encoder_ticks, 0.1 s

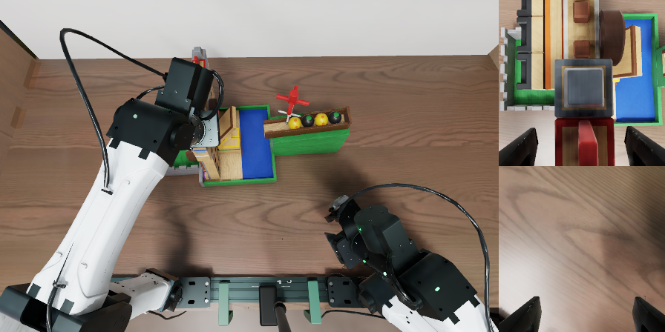R joints 33 34 34 -60 1 -1, 143 -160 145, 43 26 -87, 55 -84 2, 57. L joints -22 86 90 -67 -11 -21, 337 155 278, 47 2 -88, 5 -100 1, 57. Camera 60 37 806, 34 2 -94, 0 -100 -2
2428,2437,2439,1364,2054,2035,57,1794,3030,3068,1282,1920,1804,57

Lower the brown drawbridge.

2428,2437,2439,1364,2054,2035,57,1776,3018,3150,1192,1911,1785,58
